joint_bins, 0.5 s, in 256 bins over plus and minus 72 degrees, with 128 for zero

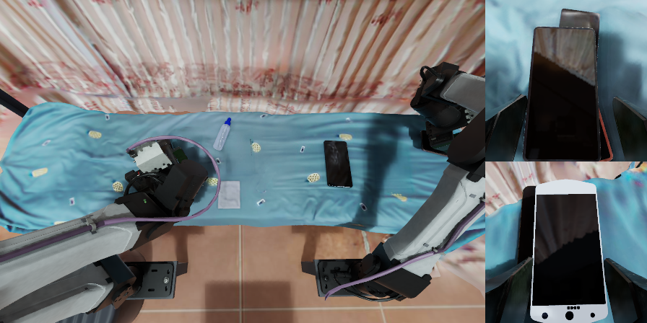R joints -27 134 103 -46 66 74, 358 -619 56, -33 -85 -40, -94 35 3, 70. L joints -41 77 23 -1 -59 -52, 271 218 52, 79 45 -41, 51 -86 4, 87. Camera 56 7 563, 42 0 -91, -1 -100 0

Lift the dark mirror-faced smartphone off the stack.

127 135 133 128 128 127 142 128 129 128 127 127 127 255
